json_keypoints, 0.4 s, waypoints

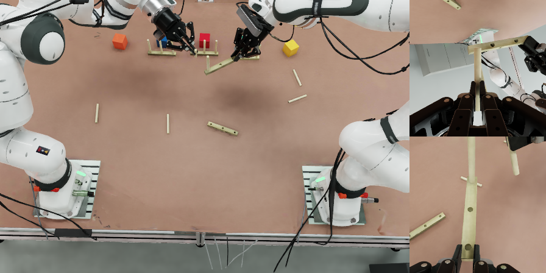R 427 -119 243, -30 54 -79, 87 49 0, 17. L 407 37 296, -64 -70 -31, 65 -71 28, 8. Camera -315 0 1169, 40 -1 -91, 2 -100 2
{"right": {"points": [463.1, -183.9, 337.5, 411.0, -128.1, 243.2, 443.2, -110.0, 243.3]}, "left": {"points": [483.8, 121.3, 333.1, 415.9, 27.2, 299.6, 397.9, 47.1, 291.9]}}

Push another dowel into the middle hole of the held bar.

{"right": {"points": [463.1, -183.9, 337.7, 418.3, -123.9, 243.4, 435.9, -114.1, 243.5]}, "left": {"points": [490.3, 79.5, 351.0, 420.6, -18.3, 343.9, 406.3, -5.7, 337.8]}}
